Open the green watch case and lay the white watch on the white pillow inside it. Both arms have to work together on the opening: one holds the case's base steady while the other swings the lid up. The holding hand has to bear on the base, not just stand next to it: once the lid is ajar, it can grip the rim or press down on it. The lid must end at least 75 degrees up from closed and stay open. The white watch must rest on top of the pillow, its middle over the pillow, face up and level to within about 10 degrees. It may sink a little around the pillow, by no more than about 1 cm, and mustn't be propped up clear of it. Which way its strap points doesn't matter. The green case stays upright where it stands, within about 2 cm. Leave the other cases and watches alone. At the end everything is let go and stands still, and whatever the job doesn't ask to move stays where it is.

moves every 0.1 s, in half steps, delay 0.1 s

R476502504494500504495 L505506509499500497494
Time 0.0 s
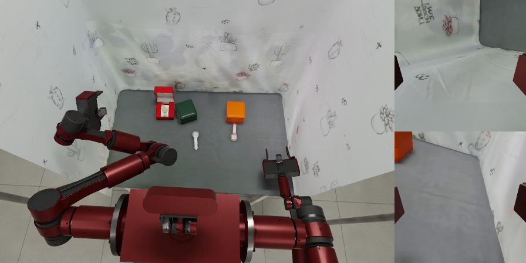C568 R604799350507535593596472504092e614784204 L401733378506564577495577436092e462728324

R443506509488500508494 L512512517500498496494
R407506517481500513485 L514518528498498495486
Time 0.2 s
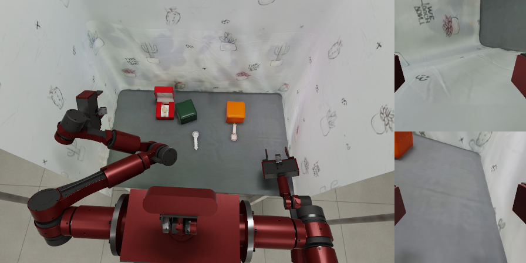C568 R600800350506540592596474505088e610787207 L401734380505564577496577436087e463729323

R380508522472500518487 L517524536497498492487e496534489
R369506528471500520482 L518524539498498490483e494536489
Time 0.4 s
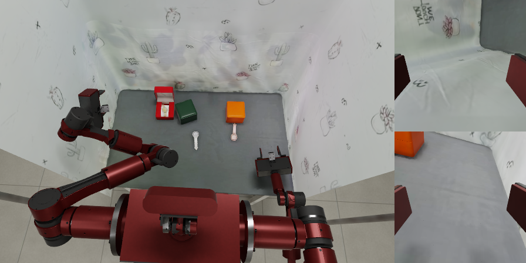C568 R586802353504552585598482507072e596793218 L404737385507565576500576435073e463733321

R365506531470500522485 L516526538499498493486
R364506539469500521481 L513526539499498493482
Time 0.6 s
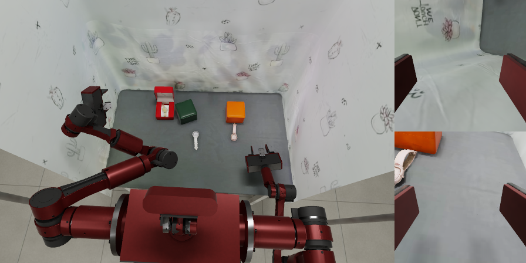C568 R573804356500562579599490508059e582796230 L405739389508564576502576435061e463735320

R367504547469500519485 L509526539497498492486
R371500558484476515482 L510524540497496492483
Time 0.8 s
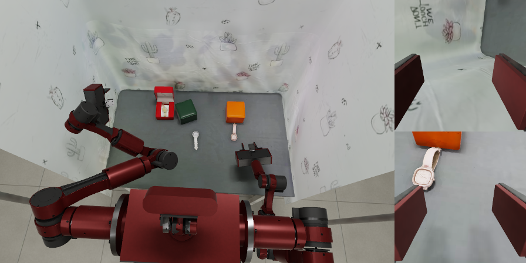C568 R564805360498568573600495508051e574797239 L406741393509565576504575435053e462736320

R372498565499454513485 L513524539498496490485e487528499
R386504571507444510483 L516524538498498490482e483530499
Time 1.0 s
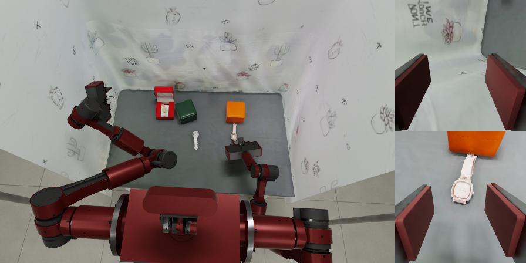C568 R550805367482569570597500524039e572797250 L407744397509565575509575434041e461739320

R388504577510440507486 L516526538497498492486
R397506583510440507483 L515524540497498492482
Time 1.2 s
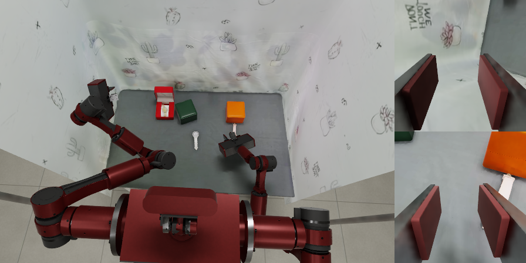C568 R536806378461565565586501550023e579797262 L409747402511566575512574433025e460741319

R398504585510440507486 L515524540497498492485
R406502581510446507488 L514522537499496493487
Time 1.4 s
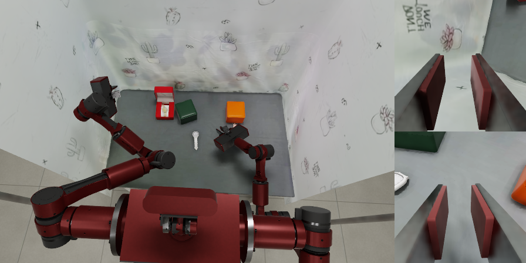C568 R526807387446561558574500568011e583795275 L410749407512566574515573433013e459742319

R410502573507448508492 L513522534499496493490e487520501
R431500550506464507493 L511516525499498493491e483520503
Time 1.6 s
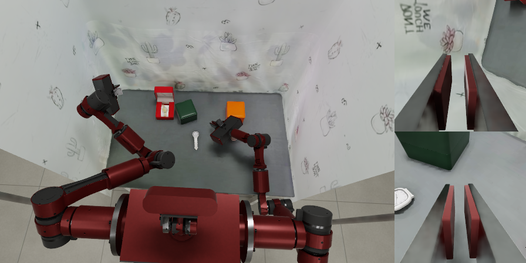C568 R519808393437559551563500578005e584793283 L411751410512566574518572433007e458744319

R454496529503478503495 L507510514499500497494
R474498510502490501500 L504504506
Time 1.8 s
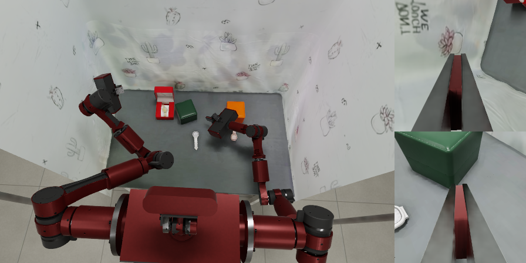C568 R516809397433558547557499582000e585791290 L411752411513566574518571433000e457745319

R487498499
R489496495
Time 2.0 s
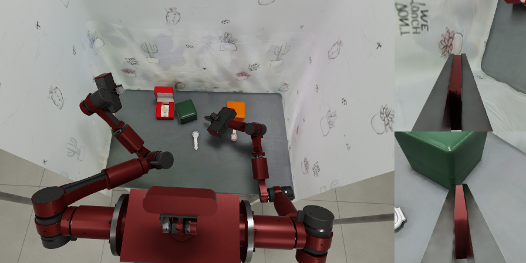C568 R515807398433557547556498583000e584790291 L411752412512566574518571432000e457745320

R491498496
R491498496
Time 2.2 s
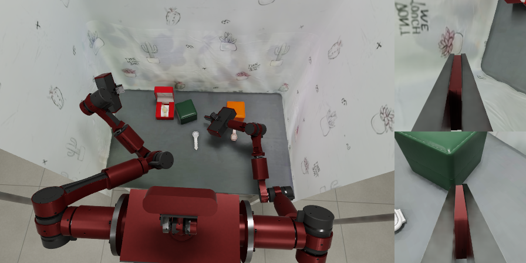C568 R515807398433557547556499583000e584790291 L411752412513566574518572432000e457745320

R495498498
R496500498
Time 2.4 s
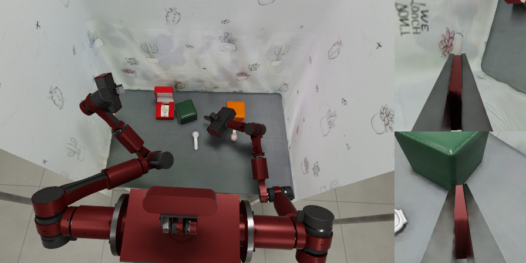C568 R514807397433557547556499583000e584790291 L412752412513566574518572433000e457745320

hold
L499500502e497502501
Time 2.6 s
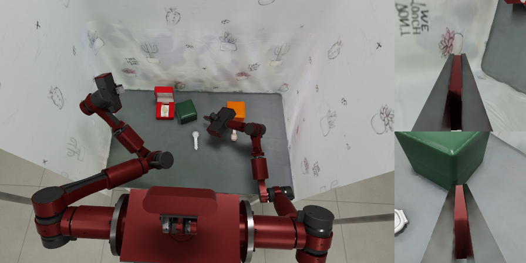C568 R514807397433557547556499583000e584790291 L412752412513566574518572433000e457746320

L498504504499496497500e496508500
L495506506500492496500e493516497
L492510512502490495500e487526494
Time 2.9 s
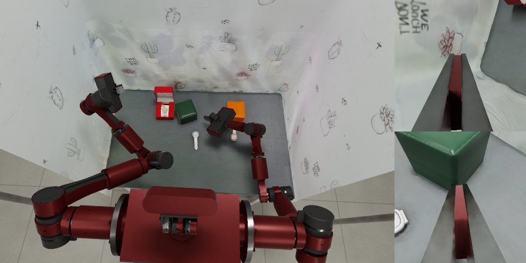C568 R514807397432557547556499583000e584790291 L411753412512566574522571433000e456747319

L493514515502488495500e483536490
L495518515503486493500e478544486
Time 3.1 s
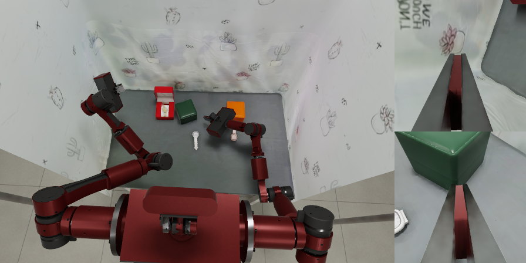C568 R514807397432557546556499583000e584790291 L410754414510565575527571435000e454750318

L496522518504484491500e475550482
L501526518503484488500e472554479
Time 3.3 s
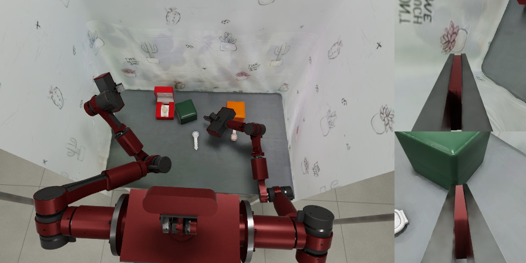C568 R514807397432557546556499583000e584790291 L410756416508563577534571438000e452755317

L508530517504484486500e470556473
L516536514505484485500e467562465
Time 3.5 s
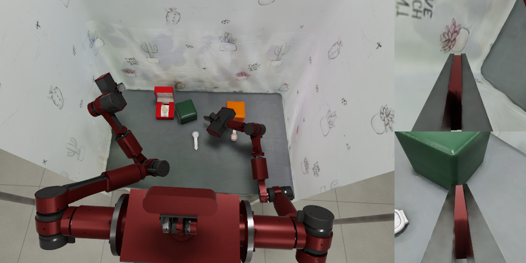C568 R514807397432557546556499583000e584790291 L412760418506561579544570443000e448763313

L526542510505486485500e465564460
L537546506504488482500e463564455
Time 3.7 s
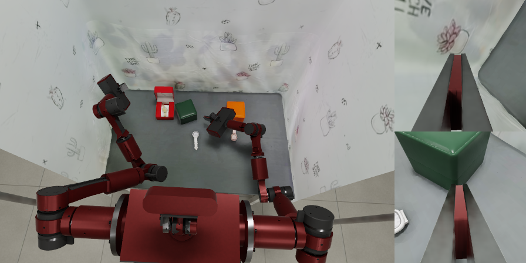C568 R514807397432557546556499583000e584790291 L414762419505559580549568446000e445768310

L546552501503490479500e461562451
L555558494502492477500e461560445
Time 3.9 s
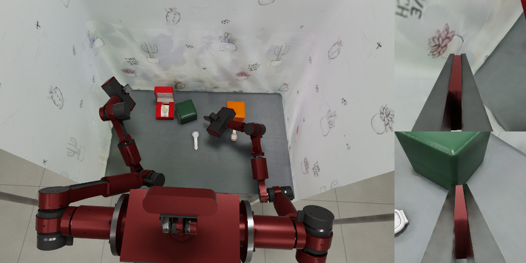C568 R514807397432557546556499583000e584790291 L419767420507558581557564450000e441774305

L566564486501494474500e461558441
L575570475497496472500e461554436
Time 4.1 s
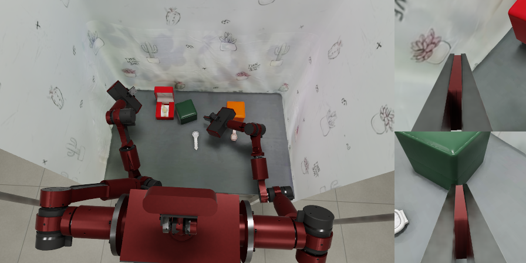C568 R514807397432557546556499583000e584790291 L426773419510556582565558452000e437780299

L581574467495498472500e460550433
L587574458494500471500e461544432
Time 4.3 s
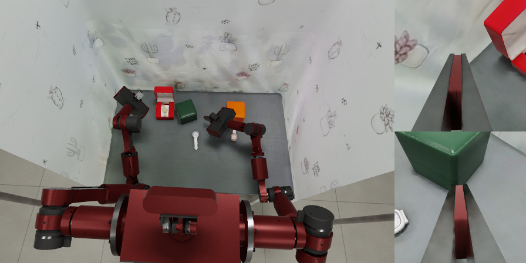C568 R514807397432557546556499583000e584790291 L437782414517556581574547452000e432786291

L589574448492502470500e463540431
L588574441490502469500e465534431
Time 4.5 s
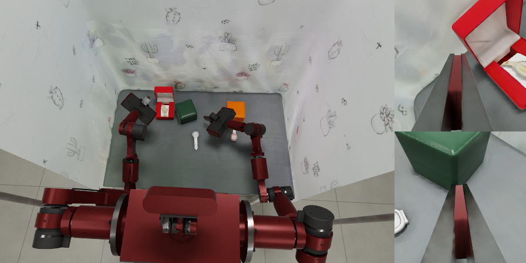C568 R514807397432557546556499583000e584790291 L446790409524556579579537450000e428790284

L586572436487502470500e466530434
L583566432486502472500e469524438
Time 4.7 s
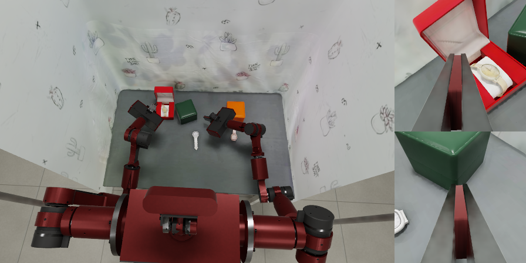C568 R514807397432557546556499583000e584790291 L453795404529556577581528449000e426792279

L575560431486502474500e472520441
L568554432487502476500e476516447
